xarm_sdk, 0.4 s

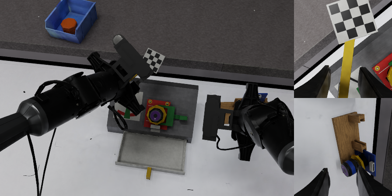R 431 -189 135, 56 1 -83, 83 3 56, 31. L 465 73 190, 75 -21 -62, -53 -75 -38, 33. Camera 18 -46 758, 57 10 -81, 18 -98 0
right.set_servo_cartesian([431.1, -188.7, 134.6, 146.1, 0.4, 91.9])
right.set_gripper_position(261)
left.set_servo_cartesian([465.1, 73.5, 189.6, -148.4, -42.9, -57.9])
left.set_gripper_position(281)

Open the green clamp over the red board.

right.set_servo_cartesian([435.5, -129.2, 145.2, 144.9, 0.8, 91.8])
right.set_gripper_position(253)
left.set_servo_cartesian([447.0, 83.2, 193.7, -150.1, -41.6, -55.7])
left.set_gripper_position(293)
